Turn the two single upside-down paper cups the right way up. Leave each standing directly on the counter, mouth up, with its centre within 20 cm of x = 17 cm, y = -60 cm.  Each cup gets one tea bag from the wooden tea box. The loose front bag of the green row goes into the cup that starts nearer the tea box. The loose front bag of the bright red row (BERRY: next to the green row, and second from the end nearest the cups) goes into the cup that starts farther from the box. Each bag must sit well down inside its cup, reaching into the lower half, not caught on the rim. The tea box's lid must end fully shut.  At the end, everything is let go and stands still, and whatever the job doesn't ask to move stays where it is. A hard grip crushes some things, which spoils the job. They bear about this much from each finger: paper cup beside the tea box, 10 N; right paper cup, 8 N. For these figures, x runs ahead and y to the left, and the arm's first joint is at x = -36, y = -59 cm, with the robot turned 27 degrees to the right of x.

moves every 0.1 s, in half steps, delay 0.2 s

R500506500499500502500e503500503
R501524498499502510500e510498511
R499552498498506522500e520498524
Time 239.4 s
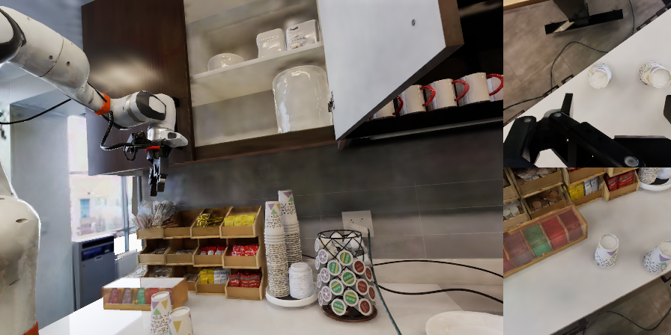C495 R423501448493598480444513582088e377427353

R497584495496510538500e535496540
R498612491498516553500e551496555
R500632492501522566500e569498566
R498644491506530578500e589502571
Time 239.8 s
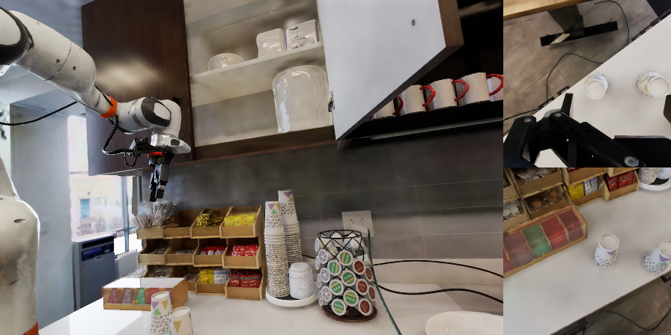C495 R422508447483596478445509583088e380427356

R494648492511540584500e605510572
R493646494516550587500e621516568
R494640498522560589500e633526560
R499632502526570588500e644536551
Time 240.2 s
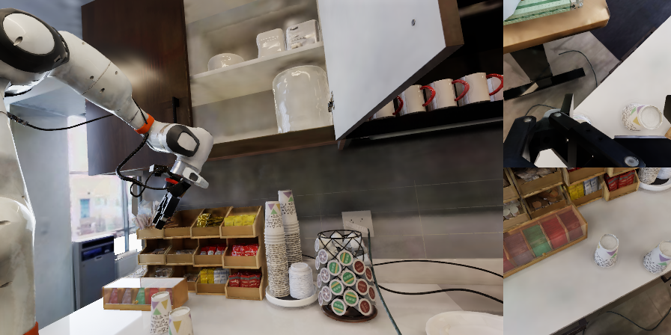C495 R421528445446583485460490591088e392427365

R509626506530580582500e652548537
R521618508531592579500e661558516
R533612507530602572500e665570495
R544610499526606565500e661578477
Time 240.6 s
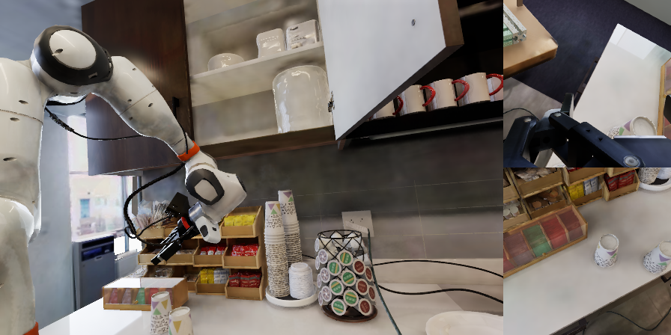C495 R421548444416552518502470595088e412432372

R550608493522608558500e651586462
R552606485513608551500e640592449
R553606473507606545500e625594436
R548604461500600539500e608594428
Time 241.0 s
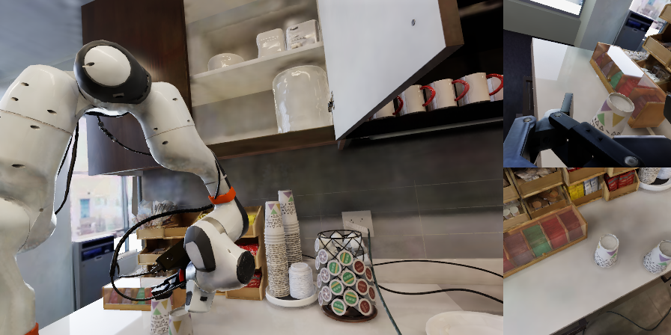C495 R427565444428519567560469574088e434443370

R540600453495592536500e591590423
R530592450492582531500e575586423
R519582453488572528500e558576429
R511568458487560524500e544564437
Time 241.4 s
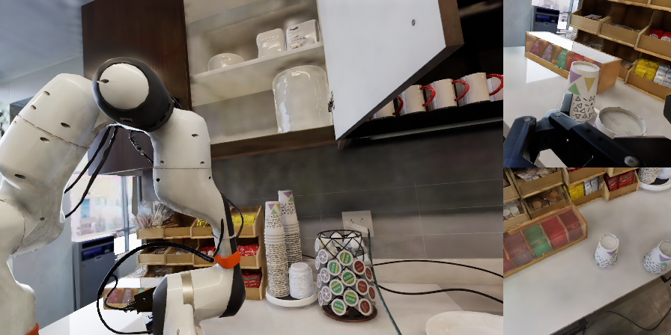C495 R433581438466508594593485535088e450456361

R505552464489546518500e530548448
R503534474491530512500e518530463
R503518482494518507500e508514477
R505506491495510503500
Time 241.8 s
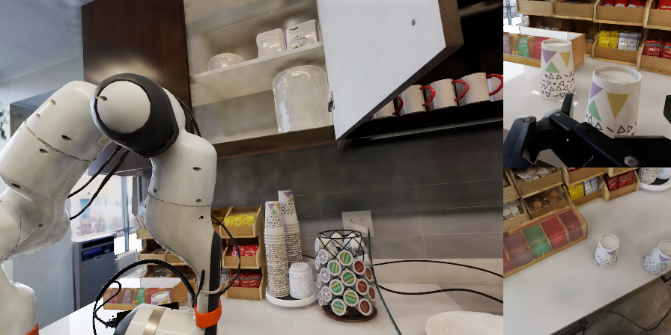C495 R435591433493510599600498507088e458466352

R504500493498506499500
R503498495
R503498495
R503498495
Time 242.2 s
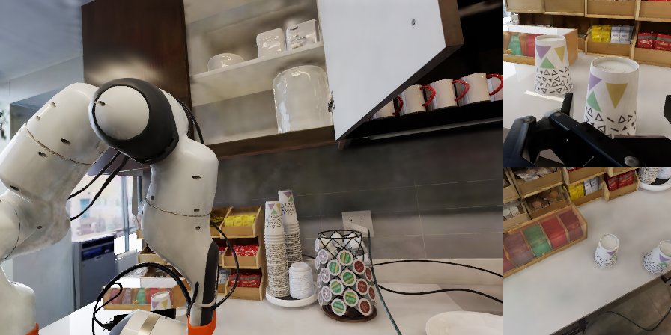C495 R435593432497511599600500503088e459469350

R503498495
R503498495
R502498494
R502498494
R502498494
R501498496
R501498496
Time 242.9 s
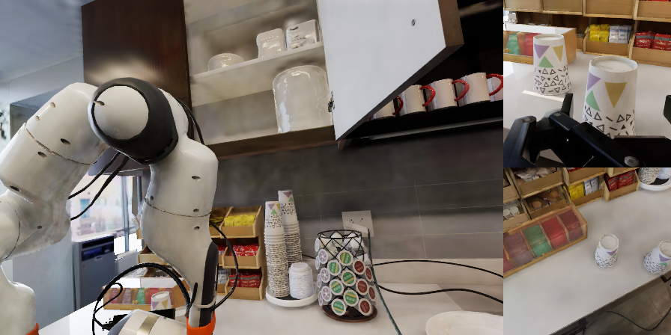C495 R435593432498511599600500502088e459469350

hold
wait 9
R502500530504500501485
R502504561508500500485
R500504560510498501487
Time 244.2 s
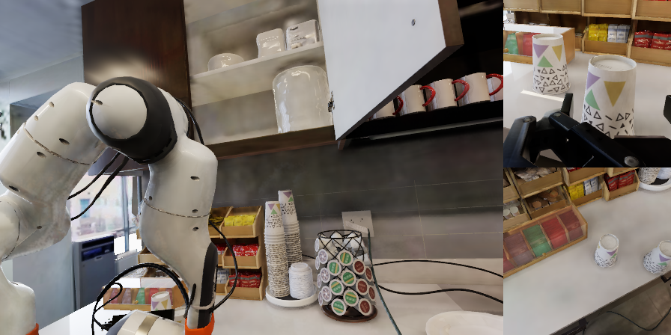C495 R435593431499512599600500501086e459469350

R498508578513496499500
R499516589515498500500
R498518591514498502500
R495518588512498501500
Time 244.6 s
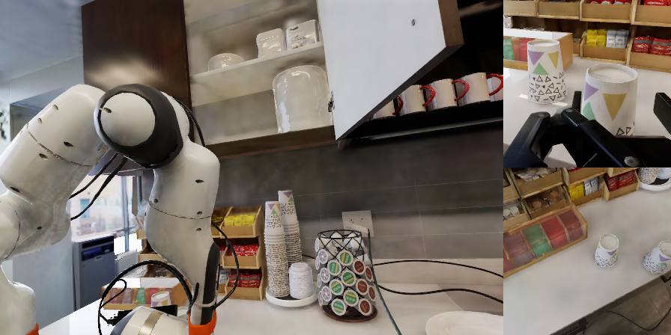C495 R436592438500509600600499500072e460471351

R495524573510498503500
R497530559506498502500
R499538541
R498542531
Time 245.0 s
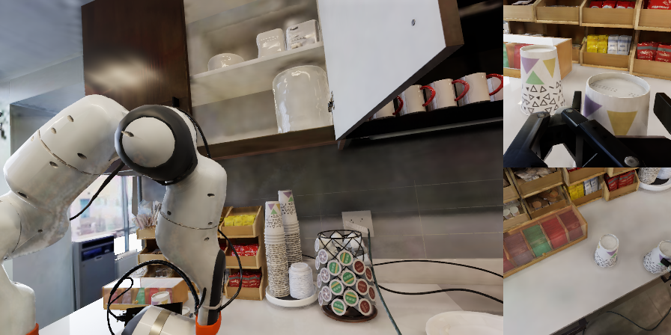C495 R436594447500505600600500500072e463476355

R496536522
R495538517
R494538515
R494536515
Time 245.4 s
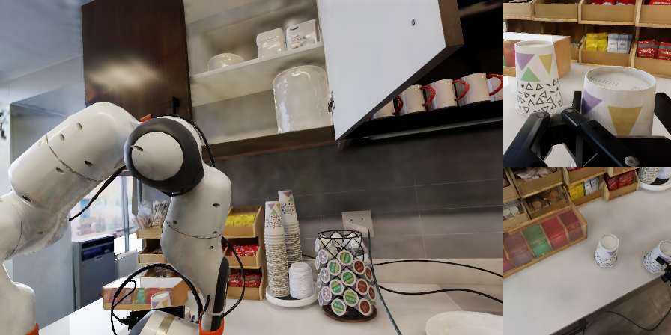C495 R436597450500505600600500500072e464480357

R492536514
R490536514
R490536514
R491536512
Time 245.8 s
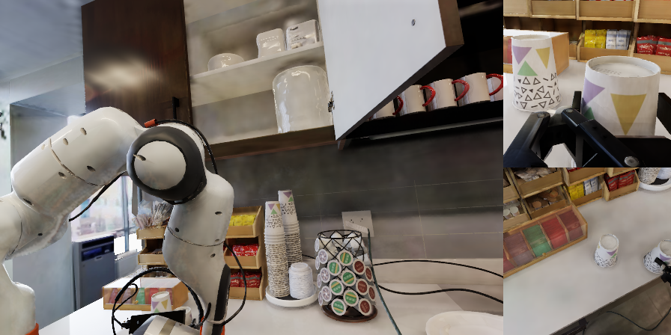C495 R437599450501505600600500499072e465483357

R491530512
R489524511
R488520513
R487518511
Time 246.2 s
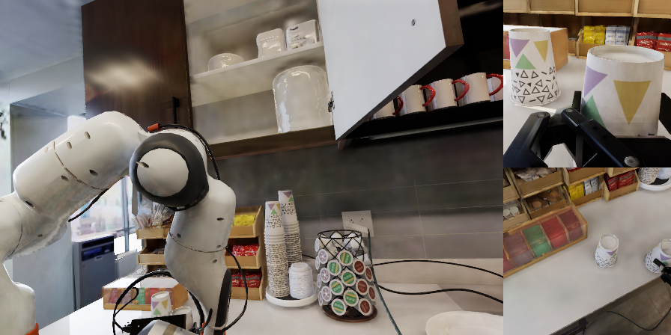C495 R437602450501505600600500499072e466485357

R487518511
R487518511
R487518511
R487518511
R487516511
R487516509
R491516504
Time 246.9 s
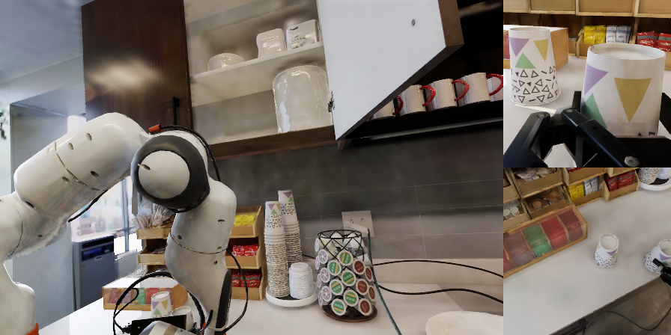C495 R437602451501504600600500499073e466486357

R492514500
R494514498
R494514498
R492512498
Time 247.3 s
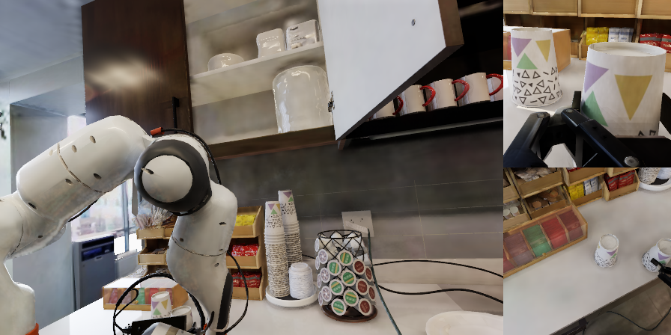C495 R436603452500503600600500500073e467487359

R492512498
R493512496
R493512496
R493512496
R493512496
R493512496
R493512496
R492510498
R494488498
R495466497
R521448499499502502500
R547432502499508502500
R579432507499512502500
R597436507499516502500
R600446504499518504500
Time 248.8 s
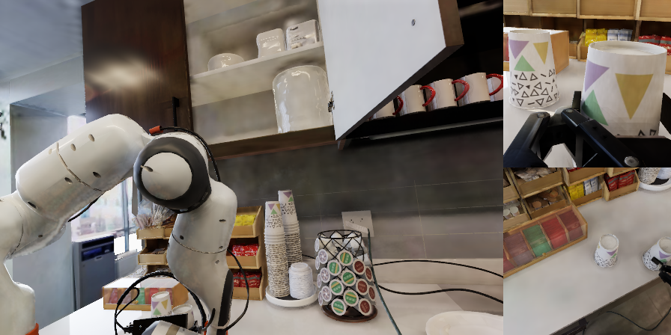C495 R439601453500503600600499500073e466486359

R579458500499514504500
R570466500498514506500
R562470502498512506500
R557472503498512506500
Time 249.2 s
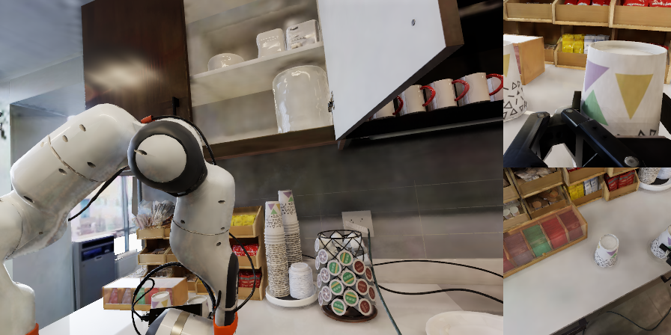C495 R450597454506503600600498494073e464480358

R553472502499510504500
R548474500499510504500
R542476499498508506500
R538476498498508506500
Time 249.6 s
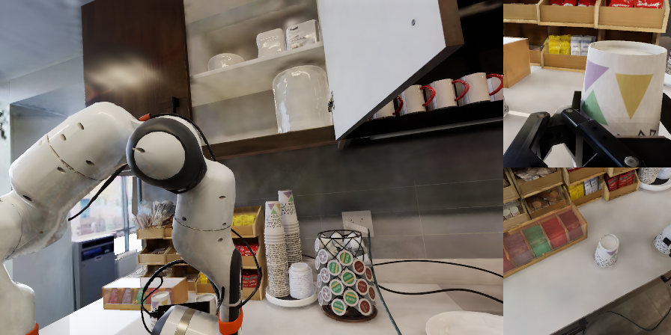C495 R456596455510503599600498490073e464479358

R537476500498508506500
R537474500498508506500
R535474499498508506500
R528474497498506506500
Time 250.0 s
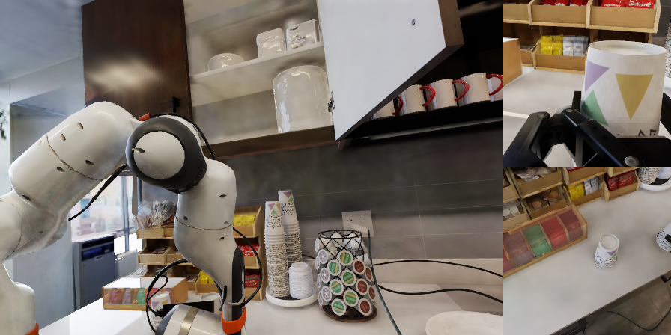C495 R460596455512503599599498488073e464479358

R522476496498506506500
R518476496498506506500
R518476496498504506500
R516476496498504506500
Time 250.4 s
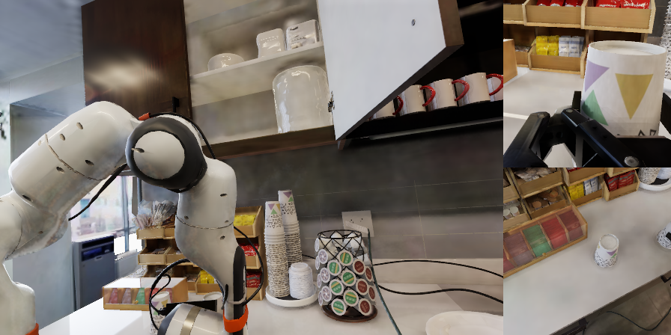C495 R462596455513503599599498487073e464479358

R516476496498504506500
R516476496499504504500
R516476496499504504500
R516476496499504504500
R516476496499504504500
R516476496499504504500
R514478495499504504500
R508482494
R499488496
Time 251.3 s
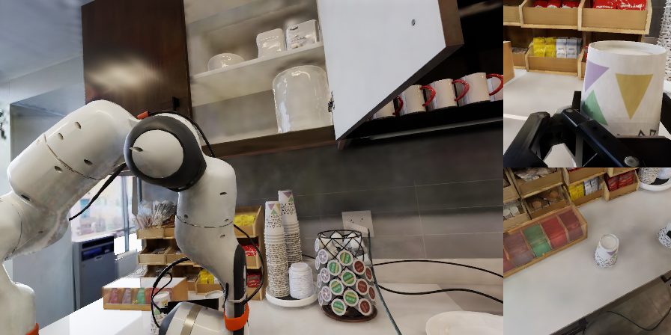C495 R463594456514502599599499486073e464478357

R495494497
R492496498
R494498498
R494498498
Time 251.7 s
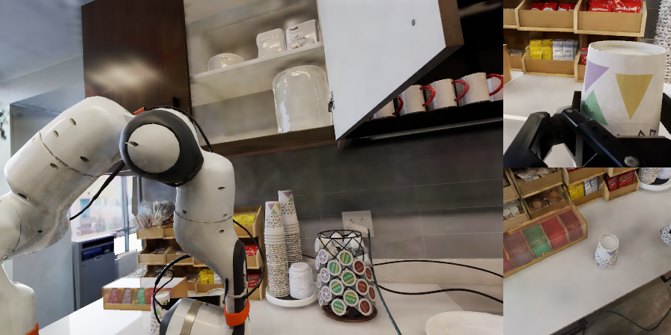C495 R465593455514503599599499486073e463476356

R496498499
R496498499
R496498499
R496498499
R496498499
R496498499
R496498499
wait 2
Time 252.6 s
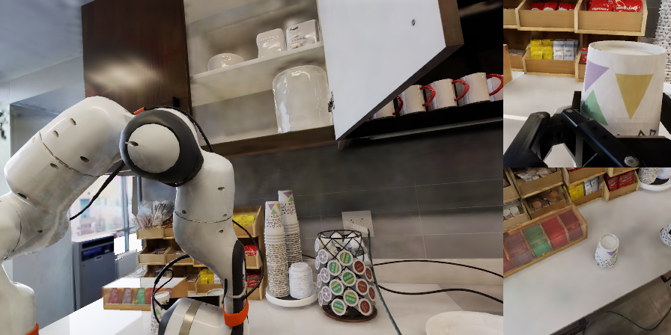C495 R464593455515503599599500485073e463476356

hold
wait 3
R502500501506502547500
R502500501514504595500
R502500501518504625500
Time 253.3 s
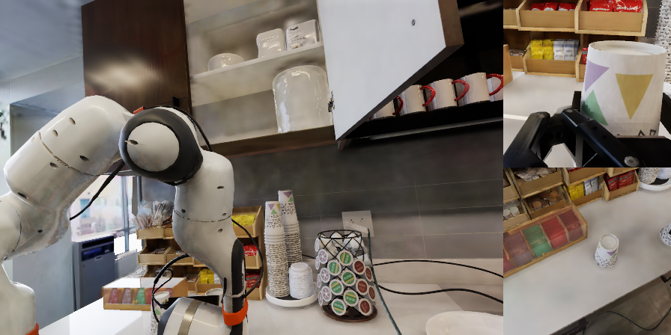C495 R464593455515503599599502485073e463476356

R501500498516504602500
R499500498518504610500
R494502498521502624500
R494502500523502637500
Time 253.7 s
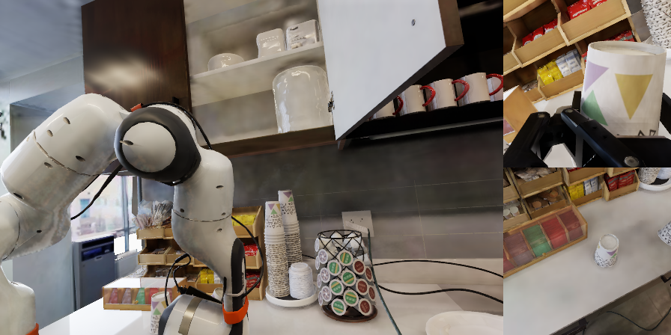C495 R465592455516504599584552484073e463475353

R494502500519500607500
R493502502521502613500
R493504502525502625500
R491504504527504638500
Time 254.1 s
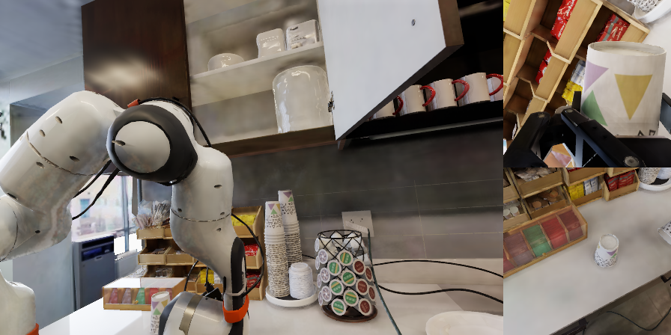C495 R465592454516506599538592488073e462475350

R493506504521502605500
R495506503522502610500
R495506505525502623500
R495506505528504636500
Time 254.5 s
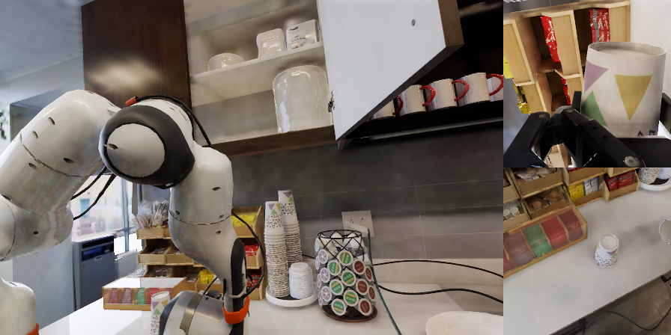C495 R464592454516506598477597497073e462476346

R498506506521502605500
R500506506524502610500
R500506508525504623500
R500520506527502609500
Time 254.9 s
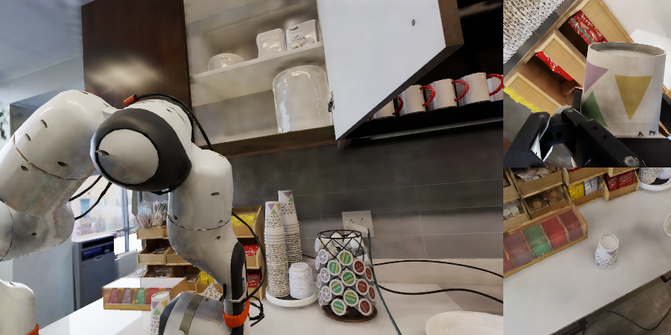C495 R464592454516506599425566508073e463478343

R501532504529500586500
R503546503525498561500
R504554501524500544500
R504552501521500530500e520602472
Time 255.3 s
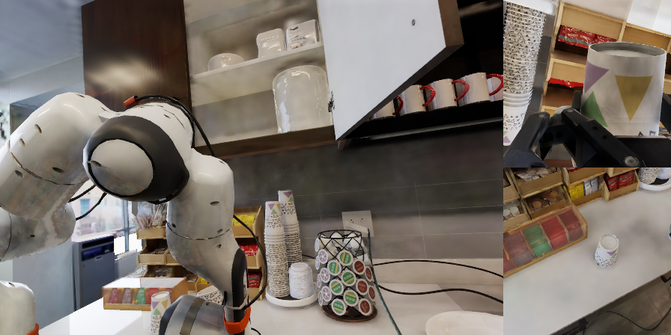C495 R463593454515505599403518514073e463481339

R501546502516500517500e515592475
R503538505514500508500
R501534502510500501500
R501534502509500498500
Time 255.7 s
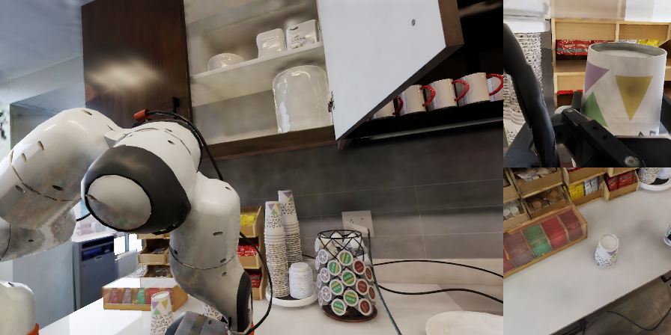C495 R464598453515502599401500515073e465490337

R499534502507498496500
R497534503505498495500
R495528503505498495500
R495522503505496495500e504542493
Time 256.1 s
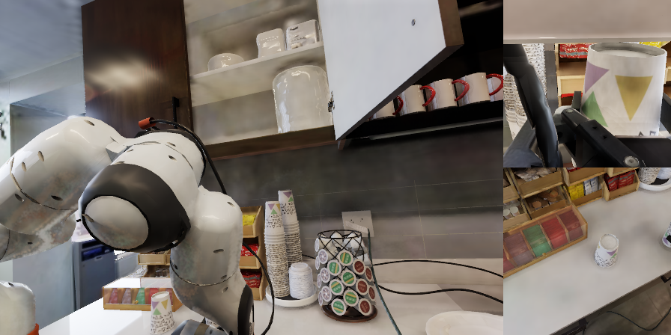C495 R464601453516500599401498516073e466495335

R493518502505496495500e504536493
R493518502505496495500
R495516503505498495500
R495516503505498495500
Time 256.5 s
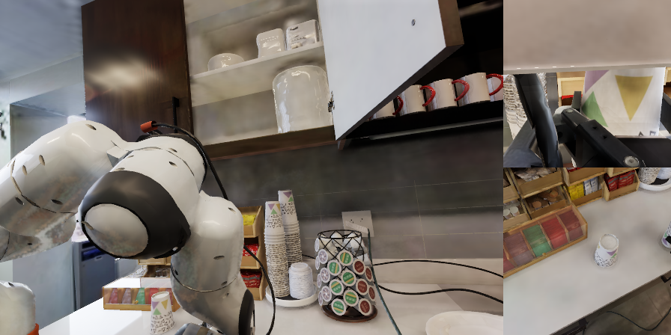C495 R464602454516500599401498516073e466496335

R495516503505498495500
R495514503503498495500
R493514502503496495500
R494514500503496495500
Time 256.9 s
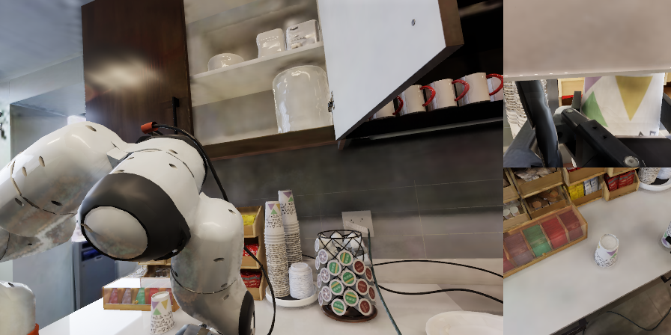C495 R464603454516500599401498516073e466497335

R494514500503496495500
R496514501505498495500
R496514501505498495500
R495514503505498495500
R493514502505498495500
R493514502505496495500
R493512502503496495500
R495512503503498495500
R496514501503498495500
R496514501503498495500
R496514501503498495500
R495514503503498495500
R495514503503498495500
R496512501503498495500
R494512500
R494512500
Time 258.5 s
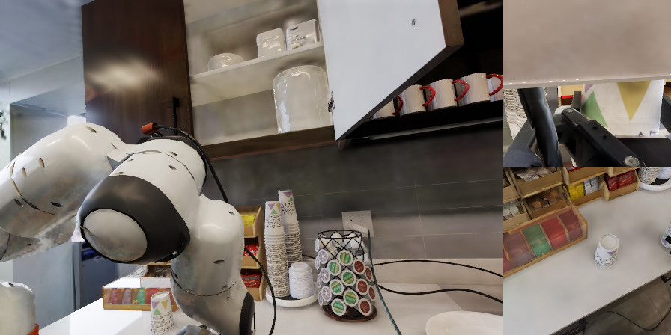C495 R464603454516499599401498516073e466498335

R496510501
R496510501
R496510501
R496510501
R494510500
R496510499
R496510499
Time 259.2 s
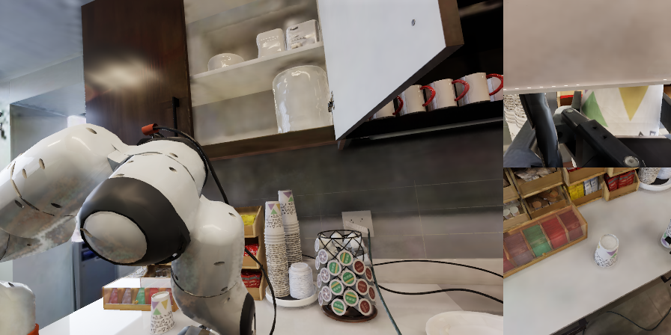C495 R464603454515499599401499515073e466498335

R498506499
R498504499
R498504499
hold
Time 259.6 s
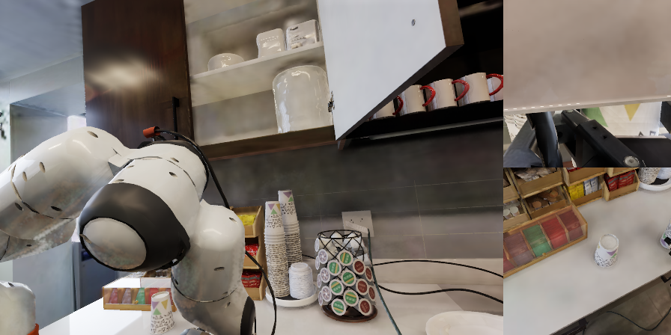C495 R464604454515498599401499515073e466500335

hold
hold
hold
hold
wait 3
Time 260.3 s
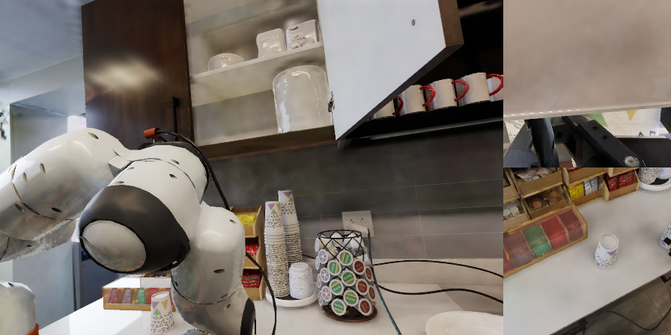C495 R464604454514498599401500515073e466500334

hold
R501496490498500501516
R499492481495500503516
R495476464489500503513
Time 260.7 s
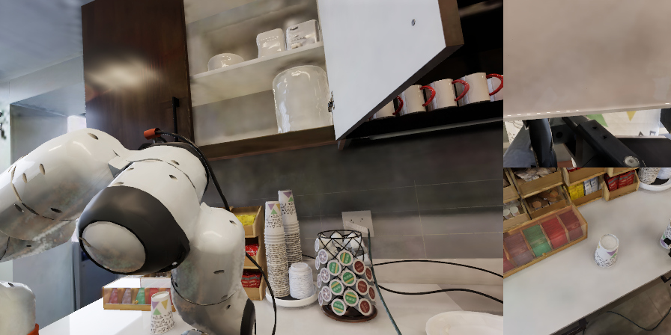C495 R464604454514498599401501515074e466500334

R493458450484500504500
R489430441476498504500
R489410435470498504500
R487390441467498506500e427300480
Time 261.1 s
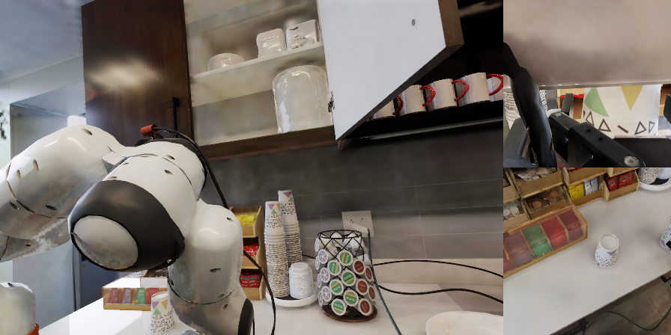C495 R464603450516500599401500516088e465497332

R482378443467496508500e407286492
R478382451469496508500
R475394454471496509500
R475430462470492467500e410418426
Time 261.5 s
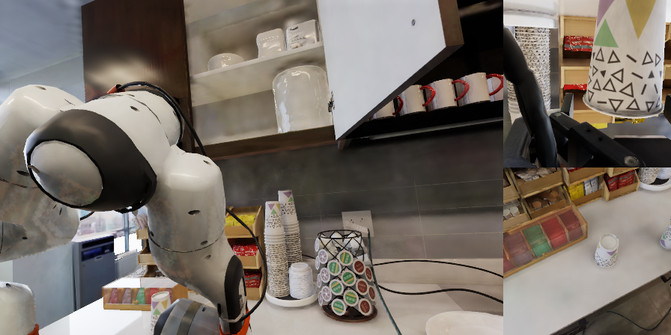C495 R465590444516509598401502516088e458479326

R481460470471486424500e438446452
R483486477474480389500
R482498489472474372500
R482500497472470364500
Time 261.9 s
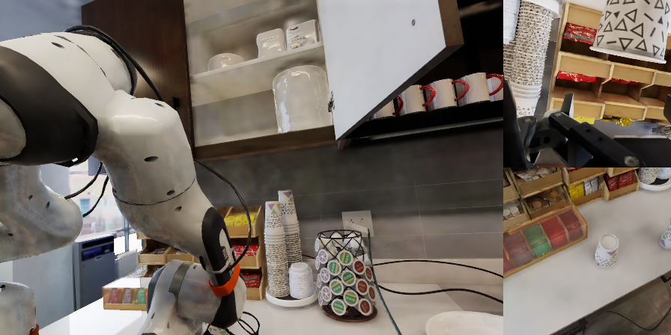C495 R464578439515517597406532509088e447467317

R486500498471470362500
R488500497469470359500
R490498497470470357500
R493498496472472358500
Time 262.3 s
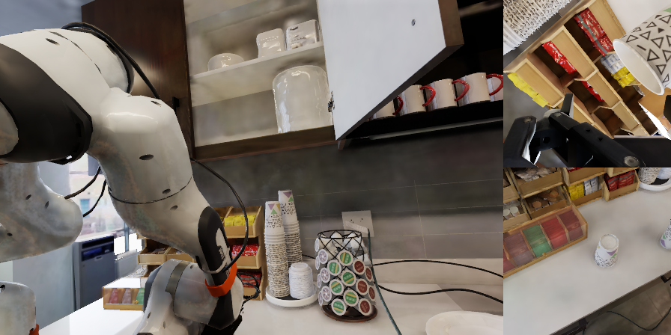C495 R463579439515517597441581494088e447466317

R493498494472472358500
R495498495472472358500e487436579
R495496495472472358500e485438579
R469494508478478389500
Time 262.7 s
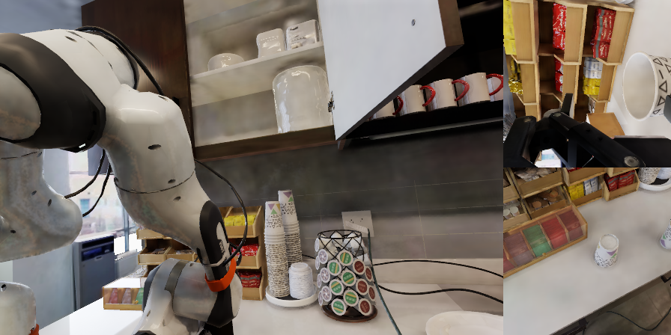C495 R462579440514518597512597481088e447463322

R440492521486482420500
R426492528491488450500
R417494532494490461500
R415496533495492464500
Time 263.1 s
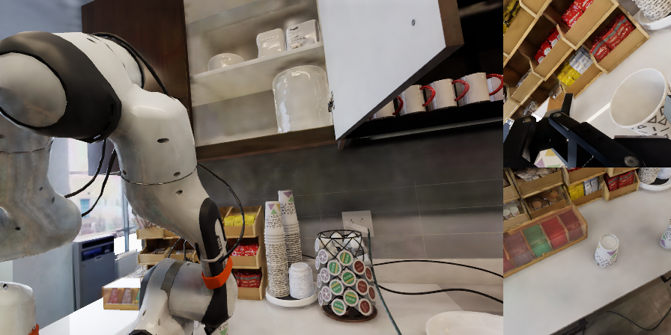C495 R458579442513517598564574478088e448460328

R421496533496492468500
R420502536496492470500
R417508540496492468500
R426510536497494472500
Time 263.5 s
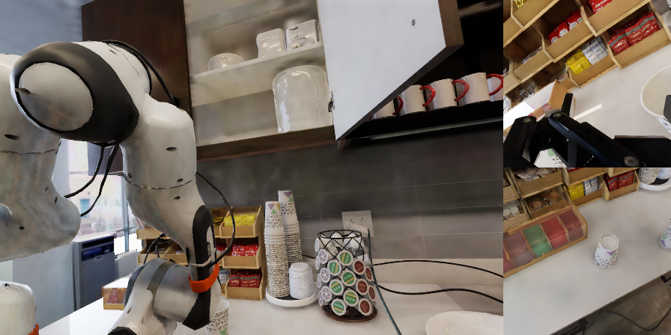C495 R446577447510516598579559482088e450461332

R424516538498494470500
R421522539498492468500
R432522536499494473500
R429530539497494472500
